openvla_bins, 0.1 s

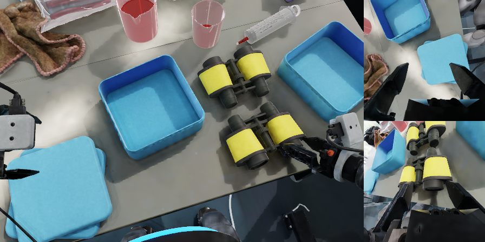R 238 48 636, -56 -30 77, 82 -14 55, 62. L -256 43 534, 41 19 89, 7 97 -24, 81. Camera 667, 0 -37 -93

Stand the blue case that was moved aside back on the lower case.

133 118 127 134 132 121 195 128 128 128 128 128 128 255
